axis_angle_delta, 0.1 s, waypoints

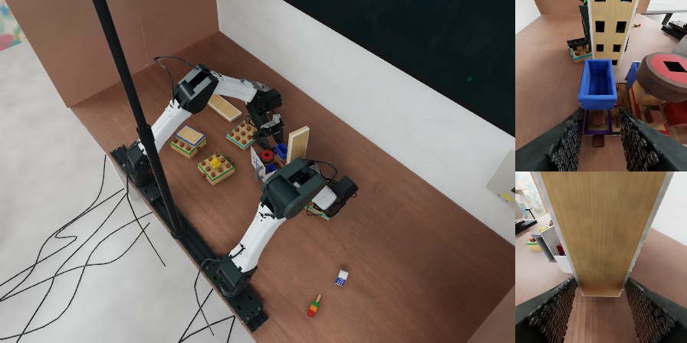R 394 -101 68, 15 95 -26, 99 -15 1, 63. L 430 35 52, -14 -86 -50, -99 16 0, 45. Camera -168 -549 1070, 38 44 -81, 76 -65 0

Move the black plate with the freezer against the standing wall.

right position: 0.0 0.0 0.0; rotation: 0.65 0.76 0.03 0.3; gripper: 2.2
left position: 0.1 -0.8 -0.3; rotation: 0.22 0.19 0.96 0.6; gripper: 4.5
